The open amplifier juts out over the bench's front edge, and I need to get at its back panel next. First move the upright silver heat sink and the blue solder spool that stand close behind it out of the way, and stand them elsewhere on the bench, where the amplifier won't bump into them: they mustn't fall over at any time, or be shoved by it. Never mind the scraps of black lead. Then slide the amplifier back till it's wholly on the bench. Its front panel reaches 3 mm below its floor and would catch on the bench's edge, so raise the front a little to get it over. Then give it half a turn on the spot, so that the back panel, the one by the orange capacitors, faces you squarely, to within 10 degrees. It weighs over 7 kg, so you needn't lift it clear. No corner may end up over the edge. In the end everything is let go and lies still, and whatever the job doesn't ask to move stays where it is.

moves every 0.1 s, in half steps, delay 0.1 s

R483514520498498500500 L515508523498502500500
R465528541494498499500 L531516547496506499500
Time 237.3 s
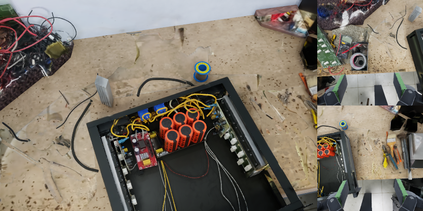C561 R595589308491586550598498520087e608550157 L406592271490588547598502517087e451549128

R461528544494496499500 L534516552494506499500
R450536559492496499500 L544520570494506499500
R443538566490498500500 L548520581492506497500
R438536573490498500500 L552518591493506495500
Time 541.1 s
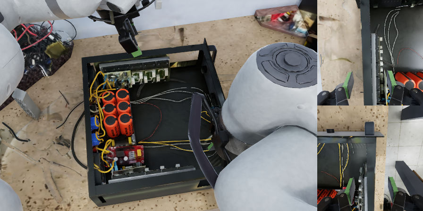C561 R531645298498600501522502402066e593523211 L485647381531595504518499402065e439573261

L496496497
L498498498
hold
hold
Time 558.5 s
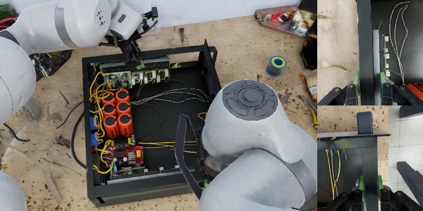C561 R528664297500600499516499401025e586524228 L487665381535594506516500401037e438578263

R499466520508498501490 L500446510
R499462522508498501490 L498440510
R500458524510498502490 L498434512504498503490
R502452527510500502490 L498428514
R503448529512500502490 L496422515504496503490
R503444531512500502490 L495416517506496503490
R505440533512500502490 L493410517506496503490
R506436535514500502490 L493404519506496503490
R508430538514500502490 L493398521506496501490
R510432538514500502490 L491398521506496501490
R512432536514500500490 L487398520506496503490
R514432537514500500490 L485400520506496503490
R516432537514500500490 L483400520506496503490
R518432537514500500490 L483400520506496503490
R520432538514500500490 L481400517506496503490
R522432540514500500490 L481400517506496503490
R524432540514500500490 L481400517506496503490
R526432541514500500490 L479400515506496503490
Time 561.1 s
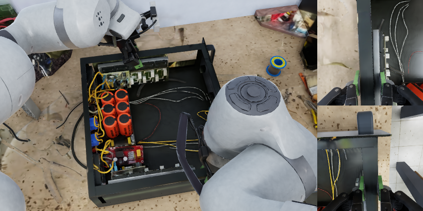C561 R528664298499600499519499402025e586524228 L485665382534594507518501402037e438577262

R536434538514498498490 L481400505504492501490
R536434538514498498490 L481400503504492501490
R538434539514498498490 L481400503504492501490
R538434539514496498490 L482402501504492501490
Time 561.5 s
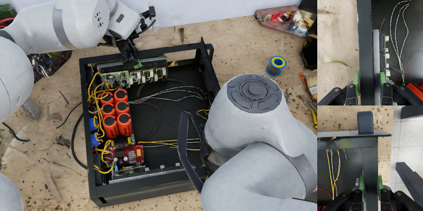C561 R528664299499600499520499402025e586524228 L485665382533594508520501402037e437576262

R539434537514496498490 L482402501502492500490
R500500500500500500490 L500500500500500500490
hold
L509498508
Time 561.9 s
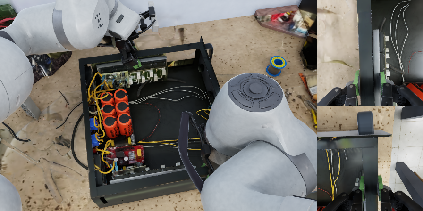C561 R529664299499600499521499402025e586524229 L484665382533594509521502402037e437576262

L509498508
R500500500500500500529 L509498508500500500517
R500500500500500500529 L507498507500500500517
R500500500500500500529 L507498507500500500517
R499498504502500500519 L508500501498500500512
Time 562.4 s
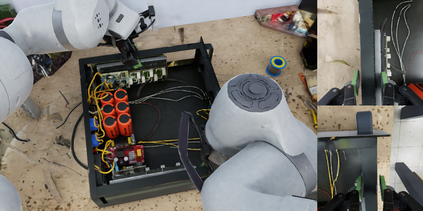C561 R529665298499600498521498402041e586524229 L484664383533594510521503402048e437576262

R499492508504500501506 L511508492
R500488510 L514510490494502501500
R501488508 L512510490
R503490507 L507508493
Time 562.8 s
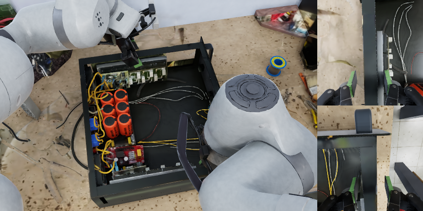C561 R528665298499600497521497402054e586524230 L485663383533594511521504402054e438576262

R504492503 L502508498
R506494501 L500508502
R506494499 L500506502
R506494499
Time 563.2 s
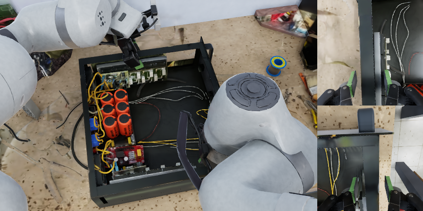C561 R528665299499600498521498402054e586524230 L485664383533594509520502402054e438577262

R506498499 L500500500498500498500
R505502497505502497500 L500498500496502497500
R507506495 L500496498
R507506495
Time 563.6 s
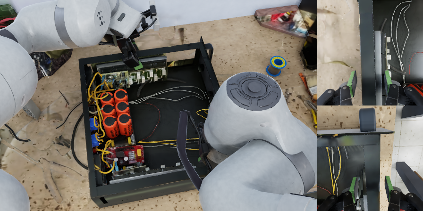C561 R528664299498600499521499402054e586524229 L485665383533594507520501402054e438578263

R507506495 L504498501
R507504497 L506500499
R507504497 L504500499
R507504497
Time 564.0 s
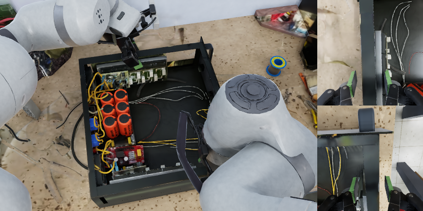C561 R528665299499600499520500402054e586524229 L485665383533594507521500402054e438579263

R505502497
hold
hold
hold
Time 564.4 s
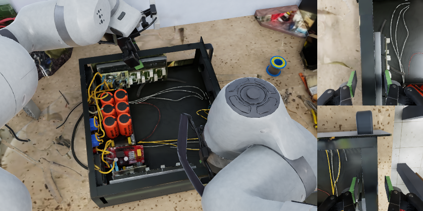C561 R529665299500600500520500402054e586524229 L485665383534594507520500402054e439579263

hold
hold
hold
hold
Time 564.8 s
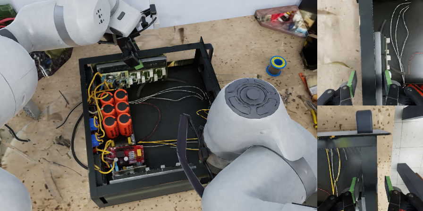C561 R528665299500600500520500402054e586524229 L485665383534594507520500402054e438579263

hold
R500502500500500500460 L500500498500500500460
R500502500500500500460 L502500498500500500460
R500502502500500500460 L500500498500500500460
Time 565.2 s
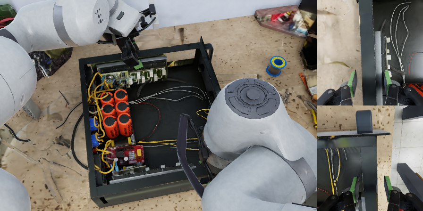C561 R528665299500600500520500402043e586524229 L485665382534594506520499402045e438579263

R500500502500500500465 L499500506502498500463
R501500496498500500475 L499500506502498500463
R501500496498500500475 L499500506502498500463
R501500496498500500475 L499500506
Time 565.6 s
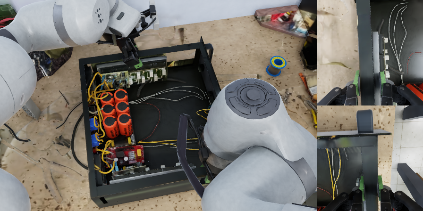C561 R528665299500600501520501402025e586524229 L485665382534594506519499402037e438579263

R501500496 L499500506
R501500496 L499500506
R501500496 L499500506
R501500496 L499500506
R501500496 L499500506
R501500496 L499500506
R501500496 L499500506
R501500496 L499500506
R501500496 L499500506
R501500496 L499500506
R501500496 L499500506
R503500496 L499500506
R501500496 L499500506
R501500496 L499500506
R501500496 L499500506
R501500496 L499500506
R501500496 L499500506
R500494498 L499492506
R498488502 L501484504
R495482503500500500490 L501478506
R495478505 L503472509504498501490
R497474508 L503464509
R497470508502500498490 L503458509
R498464510 L500452510
R500460512 L500446510
R502456512504500499490 L500438510
R504452515 L500432512
R503448517506500499490 L498426512
R505442517506500499490 L498420512506498499490
R507438519508500499490 L498414514506498499490
R509434522508500499490 L498406514506498499490
R511430522508500499490 L496400514506498499490
R510426524510500500490 L496394515506498499490
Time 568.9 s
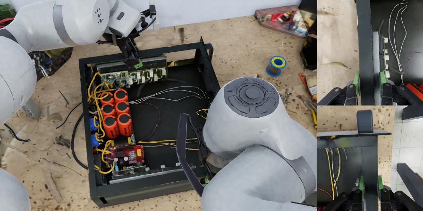C561 R528665299500600500520500402025e586524229 L485665382534594506519499402037e438579263

R514428525510500500490 L494396513506498499490
R517428523510500500490 L492396513506498499490
R519430521510500500490 L490398511
R523430522510500500490 L488398510
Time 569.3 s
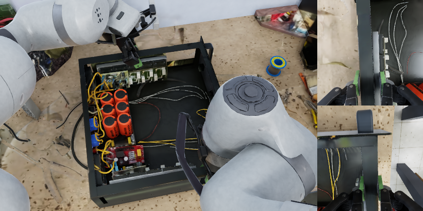C561 R528664299500600500520500402025e586524229 L485664382534594506519499402037e438579263

R523432522510500500490 L489398508
R525432522510500500490 L487398508
R527432523510500500490 L487400506
R529432523510500500490 L485400504
R529434523510500500490 L485400504
R531434523510500500490 L484400501506498501490
R533434523510498500490 L482400501506496501490
R533436523510498500490 L482400499506496501490
R535436524510498500490 L480400497506494501490
R535436524510496500490 L480402497504494501490
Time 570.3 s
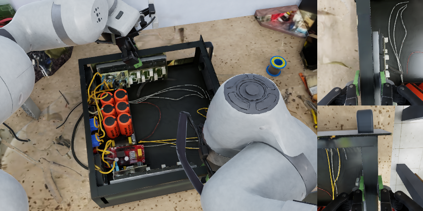C561 R529664299501600500521500402025e586524228 L485664382535594506520499402037e438578263

R537438524510496500490 L479402495504494501490
R537438524510496502490 L479402495504494503490
R537440522510496502490 L477404492504492503490
R537440522510496500490 L477404492504492503490
